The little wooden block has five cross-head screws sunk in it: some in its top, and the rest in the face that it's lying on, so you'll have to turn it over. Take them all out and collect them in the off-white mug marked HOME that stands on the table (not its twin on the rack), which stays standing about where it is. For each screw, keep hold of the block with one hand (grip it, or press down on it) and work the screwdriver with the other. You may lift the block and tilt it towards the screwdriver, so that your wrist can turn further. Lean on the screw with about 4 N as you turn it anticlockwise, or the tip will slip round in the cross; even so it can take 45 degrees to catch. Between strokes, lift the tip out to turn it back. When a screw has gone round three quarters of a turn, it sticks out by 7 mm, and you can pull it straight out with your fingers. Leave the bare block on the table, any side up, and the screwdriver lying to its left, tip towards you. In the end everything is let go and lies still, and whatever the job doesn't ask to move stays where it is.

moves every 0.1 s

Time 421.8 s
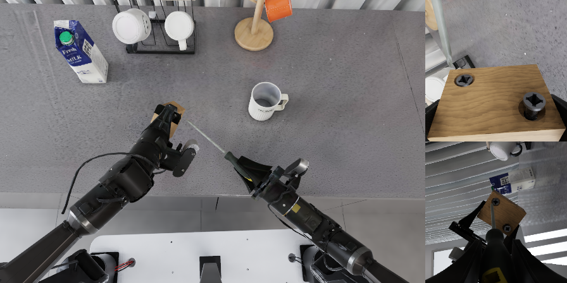C571 R517656289424499565485598485027 L471655313511567573455569444088

R500502499 L503499500
R500502500 L503499500
R500502500 L504499500
L504499500
L506497498501503499490
L508495497501503499490
L509494496501504499490
L509494496501504498490
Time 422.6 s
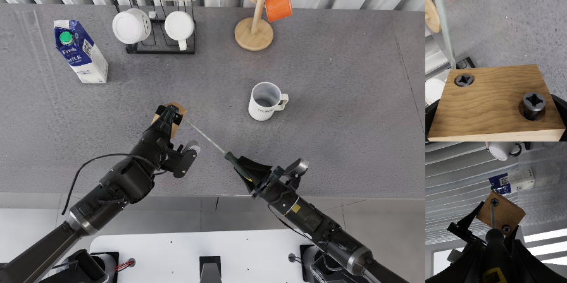C571 R517657289424499565486598485027 L471655313512567573455570444088

L507494498501503498490
L507495498501502498490
L507495499
L507496499
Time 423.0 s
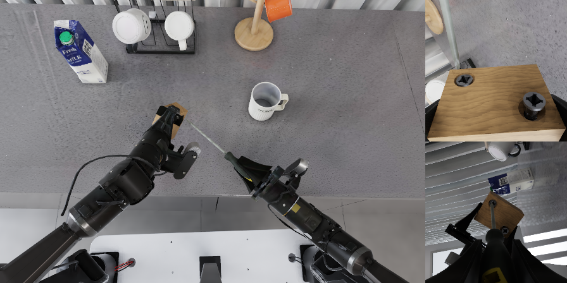C571 R517657289424500565486598484027 L472655312513567573454570445088

L505496500
L505496500
L505496500
L505496500
L505496500
L505496500
L505496500
L504497500
L503498500
